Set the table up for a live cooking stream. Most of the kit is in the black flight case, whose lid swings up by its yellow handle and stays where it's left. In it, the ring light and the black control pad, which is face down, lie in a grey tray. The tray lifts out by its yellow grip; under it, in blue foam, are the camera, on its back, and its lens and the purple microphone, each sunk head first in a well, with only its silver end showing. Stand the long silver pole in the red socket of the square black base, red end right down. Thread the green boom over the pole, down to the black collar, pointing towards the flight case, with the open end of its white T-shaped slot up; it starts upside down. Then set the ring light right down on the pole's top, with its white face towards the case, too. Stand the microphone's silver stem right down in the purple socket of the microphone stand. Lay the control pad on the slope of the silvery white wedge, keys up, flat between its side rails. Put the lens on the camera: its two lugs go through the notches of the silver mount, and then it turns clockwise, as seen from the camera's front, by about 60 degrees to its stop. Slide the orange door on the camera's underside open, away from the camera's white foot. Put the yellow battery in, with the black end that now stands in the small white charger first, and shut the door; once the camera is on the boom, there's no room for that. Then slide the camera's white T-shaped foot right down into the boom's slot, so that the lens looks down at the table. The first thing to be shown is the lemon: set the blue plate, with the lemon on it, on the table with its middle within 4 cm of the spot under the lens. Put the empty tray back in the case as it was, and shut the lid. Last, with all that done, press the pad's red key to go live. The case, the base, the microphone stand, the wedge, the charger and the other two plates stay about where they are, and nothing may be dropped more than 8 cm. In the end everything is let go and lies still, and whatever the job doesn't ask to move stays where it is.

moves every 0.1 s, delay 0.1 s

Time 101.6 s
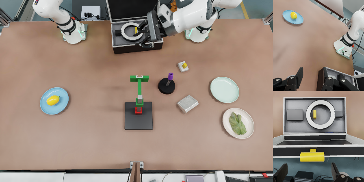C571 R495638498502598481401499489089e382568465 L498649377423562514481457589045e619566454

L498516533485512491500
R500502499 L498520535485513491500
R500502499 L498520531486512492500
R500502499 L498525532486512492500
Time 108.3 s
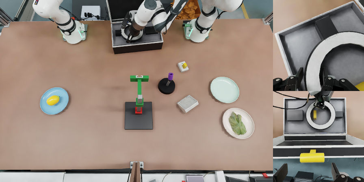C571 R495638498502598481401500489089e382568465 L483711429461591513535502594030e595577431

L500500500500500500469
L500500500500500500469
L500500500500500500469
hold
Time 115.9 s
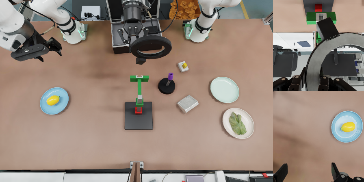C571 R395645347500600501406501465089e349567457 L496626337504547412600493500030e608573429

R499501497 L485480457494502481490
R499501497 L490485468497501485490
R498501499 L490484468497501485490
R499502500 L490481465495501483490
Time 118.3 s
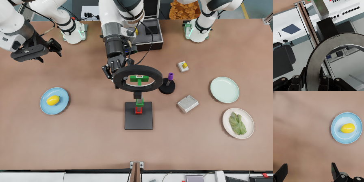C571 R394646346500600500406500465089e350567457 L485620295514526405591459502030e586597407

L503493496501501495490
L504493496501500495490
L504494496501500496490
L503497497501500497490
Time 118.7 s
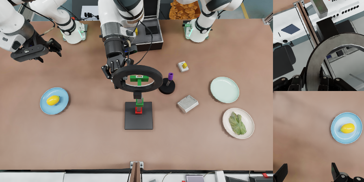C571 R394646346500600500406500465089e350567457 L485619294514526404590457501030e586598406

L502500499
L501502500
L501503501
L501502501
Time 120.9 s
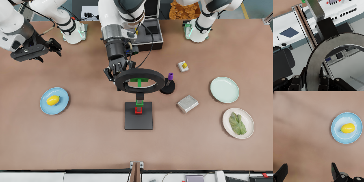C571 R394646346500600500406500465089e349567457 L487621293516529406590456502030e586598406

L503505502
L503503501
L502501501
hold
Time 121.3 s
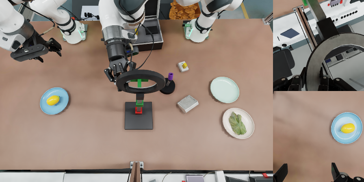C571 R394646346500600500406500465089e349567457 L487623293516531406591458502030e586598406

L501498501
L501497501
L501497501
L501498501
L501498501
hold
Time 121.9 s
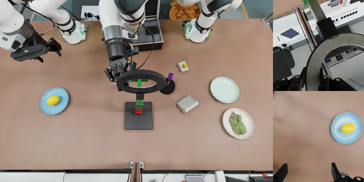C571 R394646346500600500406500465089e349567457 L488623294516530406591458502030e587598406

hold
hold
hold
hold
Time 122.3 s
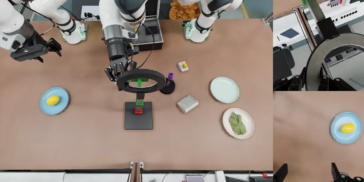C571 R394646346500600500406500465089e349567457 L488623294516530406591458502030e587598406

L499502499
L499504499
L499506499
L499507499
L499508499
L499507499
L498507499
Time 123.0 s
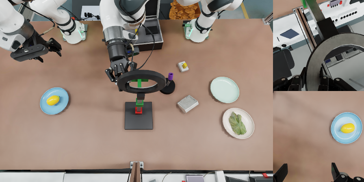C571 R394646346500600500406500465089e349567457 L488624294517530406591458502030e587598406

L498507499
L497507499
L497507499
L497506500
L497506500
L497505500
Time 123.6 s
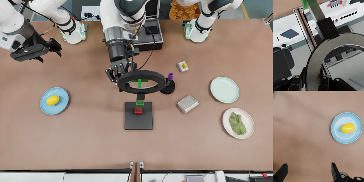C571 R394646346500600500406500465089e349567457 L488625294516530406591458502030e587598406

L498504500
L498503500
L498502500
hold
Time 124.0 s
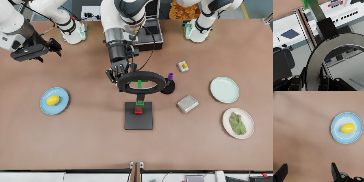C571 R394646346500600500406500465089e349567457 L488626294516530406591458502030e587598405

L499498500
L499498500
L499497500
L499497500
L499497500
L499498500
L499498500
L499503500
L499508500
L499512500
L499512500
L499513500
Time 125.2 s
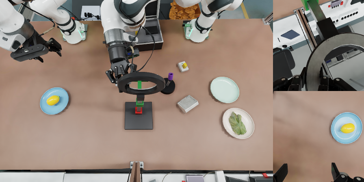C571 R394646346500600500406500465089e349567457 L488627294516531406591458502030e587598405

L500512500
L500512500
L500511501
L501511501
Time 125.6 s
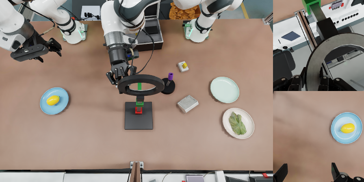C571 R394646346500600500406500465089e349567457 L488630293516531406591458502030e586599405

L501508501
L501505501
L500504501
L501503501
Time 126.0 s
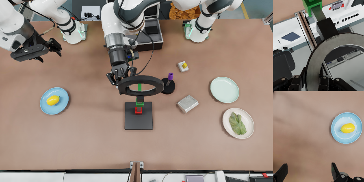C571 R394646346500600500406500465089e349567457 L488632293517531406591458502030e586599404

L501503501
L501503501
L502503500
L502503500
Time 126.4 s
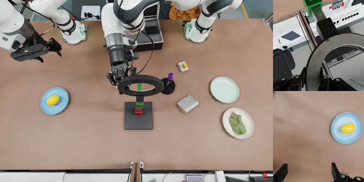C571 R394646346500600500406500465089e349567457 L487632293516530406591458502030e586599405

L502503500
L501503500
L501503500
L500503500
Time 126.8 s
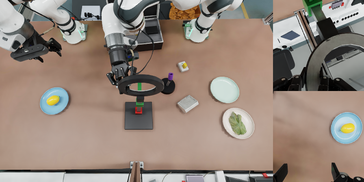C571 R394646346500600500406500465089e349567457 L488632294516529406591458503030e586599405

L500503500
L500503500501501500516
L500503500501501500516
L500503500501501500516
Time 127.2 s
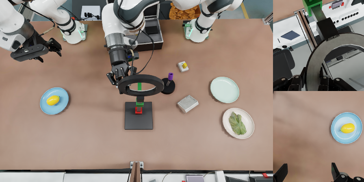C571 R394646346500600500406500465089e349567457 L488632294516529406591458503032e586599405

L500502499501500500511
L500496498
L500493498
L499493498
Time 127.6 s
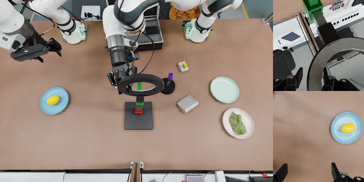C571 R394646346500600500406500465089e349567457 L488635294516530406590457502046e587599405

L499493498
L499495499
L499497500
hold
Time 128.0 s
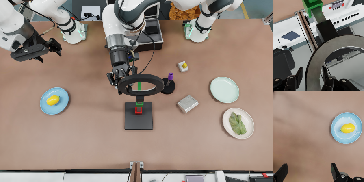C571 R394646346500600500406500465089e349567457 L488633293516530406591459503046e587599405

hold
hold
hold
hold
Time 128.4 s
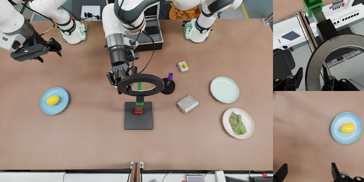C571 R394646346500600500406500465089e349567457 L488633294516530406591458502046e587599405

hold
R506503513500497500500 L498497510
R512507526500494500500 L496494520
R516511536500492500500 L496491527
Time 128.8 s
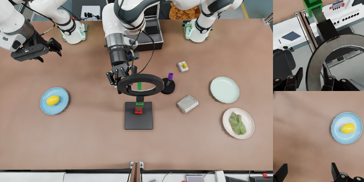C571 R396646347500600500407500463089e348568458 L487633295515531406591458501046e587598405

R518513545500491500500 L498488533
R518514548499491499500 L500487536
R517513547499491499500 L502488536
R517514547499491499500 L505491526498498499500
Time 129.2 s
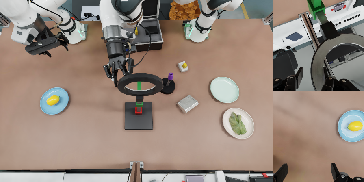C571 R401649358499600501410500456089e345569462 L484630302514532406591459500046e586596407

R517515547499490499500 L507495516498498499500
R516515543499491499500 L509498508498498499500
R518515543498491499500 L509500504498498500500
R519516543498490498500 L509501503498498500500
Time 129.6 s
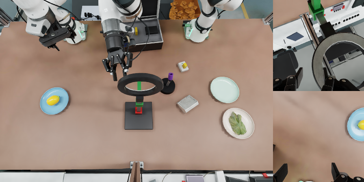C571 R407653371499600501415500447089e339571468 L483628307514532406591458499046e587594410

R517514539499491498500 L509500503498498500500
R519515539499491498500 L508500503
R521515540500490498500 L507499502
R523516539500491498500 L504498501
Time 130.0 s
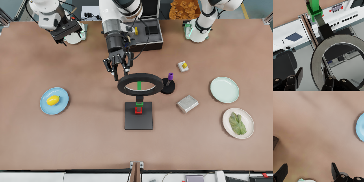C571 R413657382498600499422498438089e335574471 L485629308516531406591458501046e587594410

R527517540501490498500 L502498500
R529518541501489497500 L501499500
R531518542502489497500
R523514532502492497500
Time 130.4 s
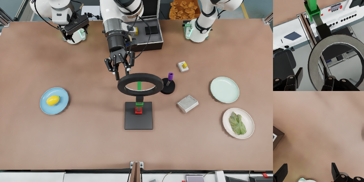C571 R419661391498600498429497430089e333575472 L486628308516530406591458502046e588593411

R524514530502491498500 L498501500
R527515530502491497500 L498501500
R531517533502489497500 L498501500
R534520534503488498500 L498501500
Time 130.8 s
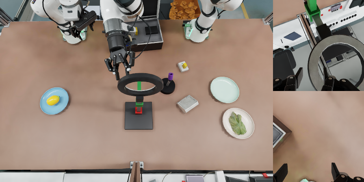C571 R427665399499600498436497423089e332574470 L486628308516530406591458502046e588593411

R536521533503487499500 L498501499
R537522531503487500500 L498501499
R539523529503487500500 L498501499
R541524528504487501500 L498501499
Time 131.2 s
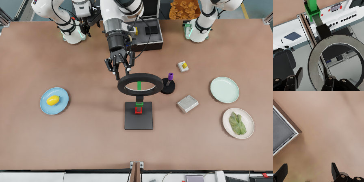C571 R437669409501600497446497416089e334573467 L486628308516530406591458502046e588593411

R538523525504487501500 L498501499
R539522523504487501500 L498501499
R542520522504487501500 L498501499
R543518521504488501500 L498501499
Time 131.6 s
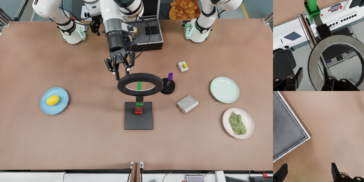C571 R448675417501600496458497409089e342570463 L486628308516530406591458502046e588593411

R545518521504488501500 L498501499
R547519521504488502500 L498501499
R548519521504488502500 L498501499
R538516515504491502500
